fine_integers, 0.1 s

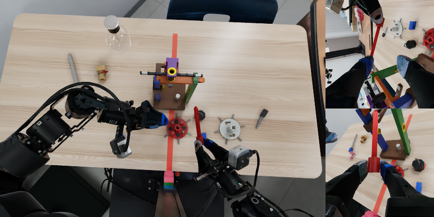R 184 -82 194, 79 53 -31, 36 -81 -46, 17. L 220 25 241, -8 -87 -48, -2 48 -88, 36. Camera 143 19 762, 22 1 -98, 6 -100 0
18412,-8162,19371,-21340,-900,-13280,1738,22006,2497,24129,-402,-26355,15562,3595

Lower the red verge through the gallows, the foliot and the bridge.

17567,-6798,20256,-20791,-1034,-13319,0,21445,-791,24732,-3672,-27596,14348,2781
